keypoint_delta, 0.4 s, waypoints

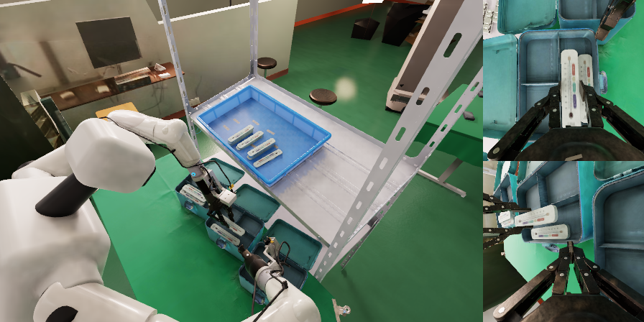R -5 905 395, -30 70 64, 55 68 -49, 0. L -52 889 504, 40 87 -28, -57 0 -82, 30. Camera 1047, 0 72 69, 100 0 0

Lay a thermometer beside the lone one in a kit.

R501502500499502498500502498 L500513499505500510492500491
